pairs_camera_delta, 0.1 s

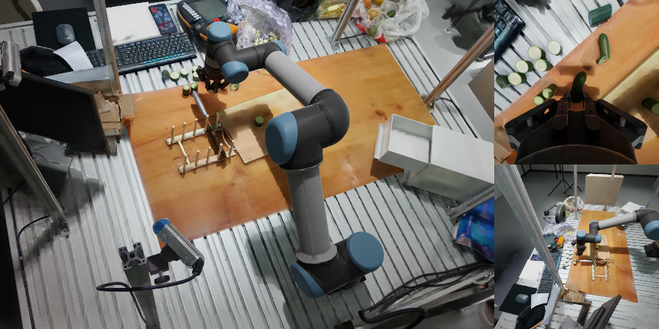R -130 -288 1568, -16 45 88, 93 36 -2, 23. Camera 1348, 16 -44 -88

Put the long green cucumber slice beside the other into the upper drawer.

position x=+2 y=-13 z=-20 rotation rx=+0.6 ry=-0.2 rz=+0.2 grip=-1
